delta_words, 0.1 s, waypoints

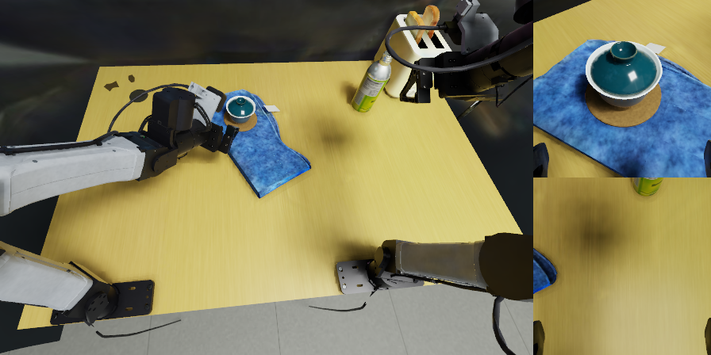R 316 312 342, -5 89 46, 100 0 10, 98. L -99 494 410, 39 53 75, 88 3 -47, 98. Camera 617, 4 89 46, 100 -5 0

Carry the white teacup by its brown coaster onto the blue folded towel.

R right 0 open 1 L left 1 up 22 away 2 tipaway 3 tipright 1 open 1
